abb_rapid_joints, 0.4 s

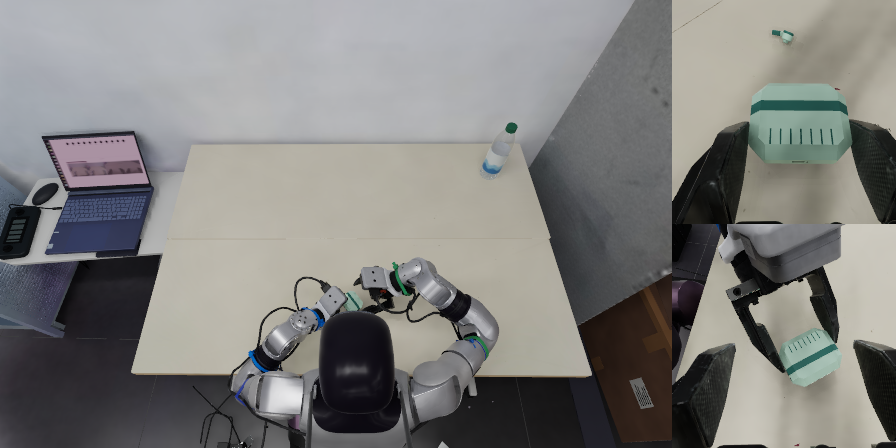R joints -56 -52 29 -26 35 54 67, 234 -18 156, -11 73 -67, 99 14 0, 66. L joints -17 32 -19 -47 -37 66 -10, 246 9 77, 50 -70 -52, -81 -58 0, 54. Camera -98 26 1049, 52 1 -85, 0 -100 -2
T_ROB_R: MoveAbsJ [-56.5,-51.8,28.7,-26.0,34.5,53.8,66.7], vmax, fine, tool0;
T_ROB_R: g_MoveTo 66.1;
T_ROB_L: MoveAbsJ [-17.4,32.5,-19.0,-46.5,-36.7,66.2,-9.6], vmax, fine, tool0;
T_ROB_L: g_MoveTo 53.5;

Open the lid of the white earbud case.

T_ROB_R: MoveAbsJ [-56.9,-51.0,29.3,-26.4,34.7,55.2,65.9], vmax, fine, tool0;
T_ROB_R: g_MoveTo 64.8;
T_ROB_L: MoveAbsJ [-20.0,46.8,-10.7,-42.1,-41.0,53.3,-34.9], vmax, fine, tool0;
T_ROB_L: g_MoveTo 38.3;
